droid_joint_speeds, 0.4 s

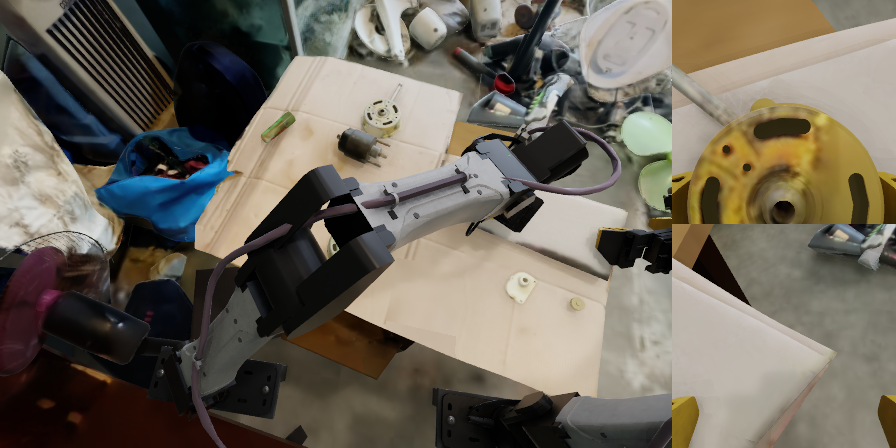R joints -49 110 59 -21 -44 -57, 333 -430 25, 68 30 -67, 31 -94 -11, 93. L joints -53 135 109 -37 -10 -18, 367 -201 36, 43 -25 -87, -52 -85 -1, 78. Camera 61 0 601, 36 11 -93, 14 -99 -6

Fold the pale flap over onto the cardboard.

[0.00, -0.19, 0.14, -0.35, 0.00, 0.00, 0.00, 0.00, -0.02, 0.02, -0.03, 0.01, 0.00, 0.00]
